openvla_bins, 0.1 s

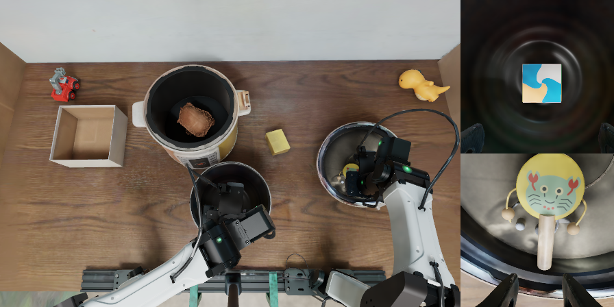R 367 99 751, 10 20 97, 99 8 -12, 32. L -3 159 690, 2 -11 99, 100 8 -1, 79. Camera 858, -1 -27 -96

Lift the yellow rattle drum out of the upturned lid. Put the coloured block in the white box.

128 129 131 128 128 128 87 127 128 135 125 126 129 216
